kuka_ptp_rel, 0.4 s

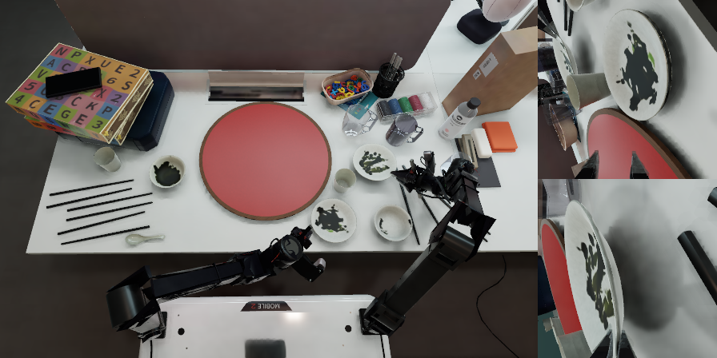R joints -34 123 85 -40 -55 12, 431 -424 56, 53 62 -58, -38 -43 -82, 4. L joints -69 98 59 3 -16 81, 220 -121 124, 52 -62 -59, -38 45 -81, 17. Camera 3 1 1024, 39 -2 -92, -2 -100 1

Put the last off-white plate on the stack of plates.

R: PTP_REL {A1 0.00, A2 0.02, A3 -0.10, A4 0.20, A5 0.03, A6 0.06}
R: GRIP(0.0)
